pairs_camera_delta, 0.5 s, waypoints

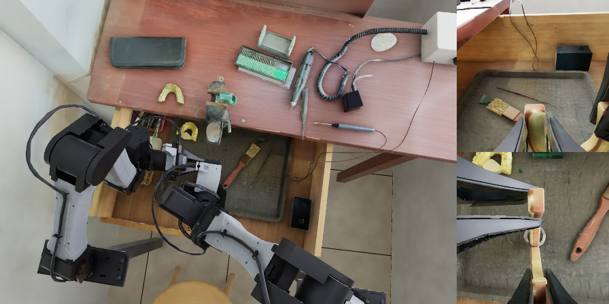R -62 86 902, -5 -35 94, 99 10 9, 9. L -68 34 915, 98 10 18, -7 98 -18, 17. Camera 871, 0 -20 -98

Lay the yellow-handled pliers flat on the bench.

R: position x=+3 y=-1 z=-10 rotation rx=+0.6 ry=-0.7 rz=+0.6 grip=-9 | L: position x=+3 y=+6 z=-10 rotation rx=+2.6 ry=+1.9 rz=+2.1 grip=-17
